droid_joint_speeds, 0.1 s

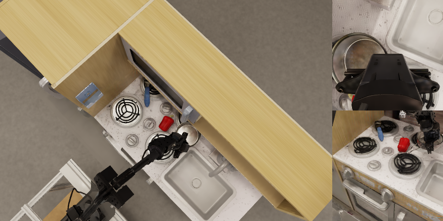R joints -5 35 3 -22 35 82, 414 -70 139, 27 -25 -93, -92 -36 -17, 7. Camera 308 -80 1285, 13 13 -98, 70 -72 0

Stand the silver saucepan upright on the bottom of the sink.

[-0.12, -0.04, 0.13, -0.21, 0.12, 0.80, 1.00]
